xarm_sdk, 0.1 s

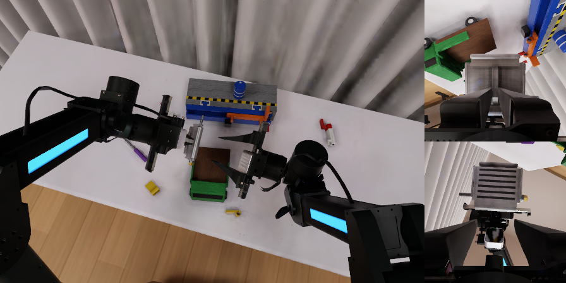R 374 32 179, 16 98 -8, -90 11 -41, 51. L 393 112 153, 18 -79 -59, 93 -6 37, 8. Camera 149 6 763, 38 7 -92, 20 -98 0
right.set_servo_cartesian([374.3, 31.7, 179.1, -100.3, 65.2, -18.4])
right.set_gripper_position(513)
left.set_servo_cartesian([393.3, 111.9, 152.8, 148.0, 46.0, 62.2])
left.set_gripper_position(81)

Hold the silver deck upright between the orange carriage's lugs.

right.set_servo_cartesian([372.9, 26.8, 194.4, -111.4, 74.7, -31.0])
right.set_gripper_position(211)
left.set_servo_cartesian([391.3, 137.7, 150.2, 162.5, 48.3, 83.9])
left.set_gripper_position(0)
